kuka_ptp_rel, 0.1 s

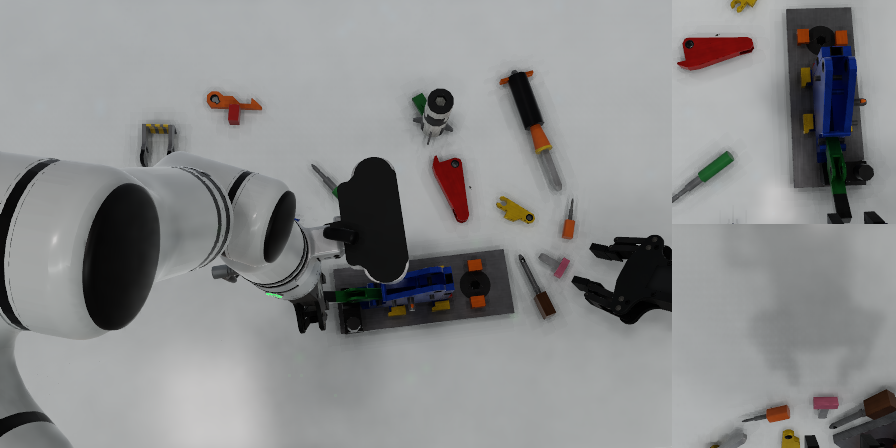R joints 5 82 -119 -79 99 41 108, 318 -220 63, 36 54 -76, -82 57 1, 34. L joints -108 -91 32 -81 9 -19 64, 305 72 90, 1 -14 -99, -100 -6 0, 20. Camera 168 60 929, 24 -1 -97, -6 -100 0

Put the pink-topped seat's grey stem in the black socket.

R: PTP_REL {A1 1.09, A2 2.82, A3 -0.08, A4 3.85, A5 0.13, A6 -0.41, A7 -2.68}
R: GRIP(31.1)
L: GRIP(19.4)
